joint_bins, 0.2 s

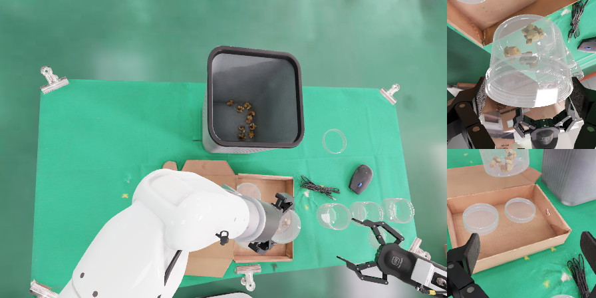R joints 28 -25 -8 53 -35 -82 -31, 337 -249 190, 47 79 -40, 88 -47 12, 97. L joints -116 73 71 -55 71 84 177, 383 -74 220, -16 -60 -78, 84 -50 22, 83. Camera 459 197 850, 16 -22 -96, -6 -98 21

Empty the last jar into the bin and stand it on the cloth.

173 124 105 128 104 119 143 254 130 129 123 127 133 130 126 173
